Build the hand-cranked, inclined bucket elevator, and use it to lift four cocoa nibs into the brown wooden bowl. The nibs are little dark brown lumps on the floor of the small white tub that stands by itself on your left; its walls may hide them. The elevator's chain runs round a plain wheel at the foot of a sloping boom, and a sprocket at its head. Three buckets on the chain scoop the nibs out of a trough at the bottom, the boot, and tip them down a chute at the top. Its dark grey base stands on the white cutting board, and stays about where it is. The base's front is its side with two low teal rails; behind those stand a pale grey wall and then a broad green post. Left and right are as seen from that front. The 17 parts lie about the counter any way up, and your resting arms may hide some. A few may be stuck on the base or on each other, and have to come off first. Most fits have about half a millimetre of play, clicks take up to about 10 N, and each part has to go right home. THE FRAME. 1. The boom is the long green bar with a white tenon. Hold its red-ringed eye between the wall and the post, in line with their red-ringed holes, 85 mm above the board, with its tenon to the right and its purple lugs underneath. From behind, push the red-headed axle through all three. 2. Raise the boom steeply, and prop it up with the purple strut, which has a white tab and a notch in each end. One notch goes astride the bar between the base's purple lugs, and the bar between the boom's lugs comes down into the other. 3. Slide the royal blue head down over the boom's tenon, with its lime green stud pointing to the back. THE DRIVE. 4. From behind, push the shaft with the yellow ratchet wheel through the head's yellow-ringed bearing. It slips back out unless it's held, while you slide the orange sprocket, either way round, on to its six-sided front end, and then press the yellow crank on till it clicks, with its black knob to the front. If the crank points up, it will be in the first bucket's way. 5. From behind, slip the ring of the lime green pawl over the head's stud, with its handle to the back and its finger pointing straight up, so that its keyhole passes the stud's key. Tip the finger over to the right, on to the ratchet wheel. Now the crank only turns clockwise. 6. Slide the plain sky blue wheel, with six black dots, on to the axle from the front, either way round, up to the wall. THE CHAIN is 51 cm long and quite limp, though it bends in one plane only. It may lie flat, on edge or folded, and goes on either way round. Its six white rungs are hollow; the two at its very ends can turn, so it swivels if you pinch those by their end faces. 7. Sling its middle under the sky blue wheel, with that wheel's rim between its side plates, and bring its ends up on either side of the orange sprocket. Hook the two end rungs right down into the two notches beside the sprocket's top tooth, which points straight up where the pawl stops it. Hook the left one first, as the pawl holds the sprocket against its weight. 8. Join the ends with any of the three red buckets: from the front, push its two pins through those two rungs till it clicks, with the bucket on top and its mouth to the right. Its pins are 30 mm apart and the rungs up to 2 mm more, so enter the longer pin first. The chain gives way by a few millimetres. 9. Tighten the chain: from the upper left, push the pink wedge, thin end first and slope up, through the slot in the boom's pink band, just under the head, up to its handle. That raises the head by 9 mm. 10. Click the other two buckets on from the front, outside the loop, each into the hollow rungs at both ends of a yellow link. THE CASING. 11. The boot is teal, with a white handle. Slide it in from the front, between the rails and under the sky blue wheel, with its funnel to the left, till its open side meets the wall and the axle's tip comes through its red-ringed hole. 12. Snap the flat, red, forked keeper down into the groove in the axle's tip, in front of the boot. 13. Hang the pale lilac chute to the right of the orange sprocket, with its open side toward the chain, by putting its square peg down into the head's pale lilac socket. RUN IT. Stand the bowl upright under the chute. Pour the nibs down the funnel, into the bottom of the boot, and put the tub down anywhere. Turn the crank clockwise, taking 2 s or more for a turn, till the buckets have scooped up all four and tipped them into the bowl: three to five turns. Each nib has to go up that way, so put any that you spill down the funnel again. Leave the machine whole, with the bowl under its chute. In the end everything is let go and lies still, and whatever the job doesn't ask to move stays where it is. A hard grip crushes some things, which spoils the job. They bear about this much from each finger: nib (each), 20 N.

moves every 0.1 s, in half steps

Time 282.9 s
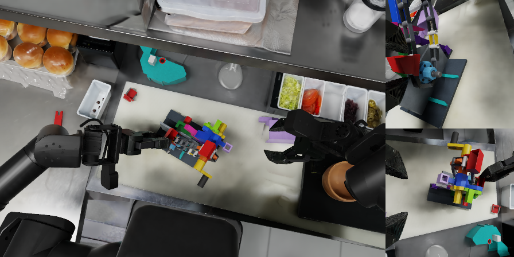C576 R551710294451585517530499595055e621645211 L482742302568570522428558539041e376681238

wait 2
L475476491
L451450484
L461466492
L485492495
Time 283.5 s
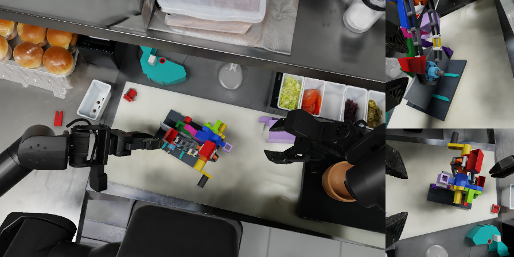C576 R551710294451585517530499595055e621645211 L477736300568570522428558539041e371675236

hold
hold
hold
hold
L503496503497498497500e500502502
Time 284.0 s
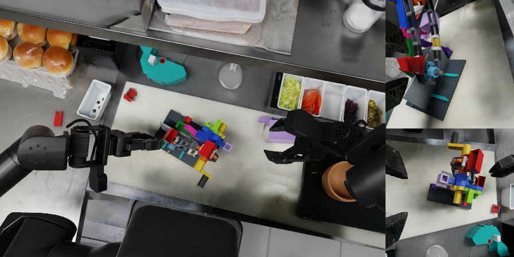C576 R551710294451585517530499595055e621645211 L477736299568570522428558538041e371675235

L513490512491490488500e505510497
L522480526484478475500e512522487
L531472536475468462500e518532478
L527466556469458452500e525540472
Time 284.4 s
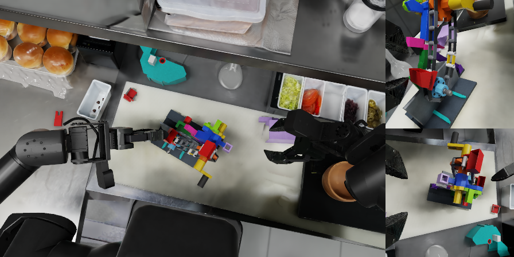C576 R551710294451585517530499595055e621645211 L482730306578557526438577517041e374680233

L513466577463450445500e531546466
L490474594458442442500e538550461
L465488608456434438500e544552458
L435512615453428437500e549550454
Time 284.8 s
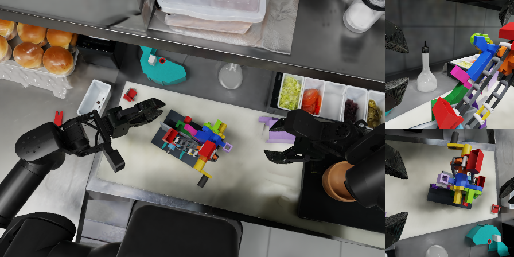C576 R551710294451585517530499595055e621645211 L479724326582531548481594472041e382689225

L409546608450426439500e551548454
L392578594448426442500e556544457
L384608569447428446500e556540459
L387632537446432452500e557536461
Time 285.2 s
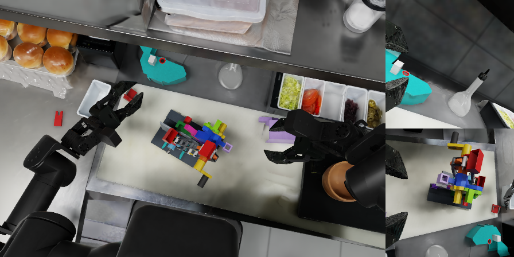C576 R551710294451585517530499595055e621645211 L457739344559524577540574446041e392698217

L399642508450440458500e553530464
L419638487455448463500e548524469
L437624475463458471500e540518477
L459596472471470480500e531512483
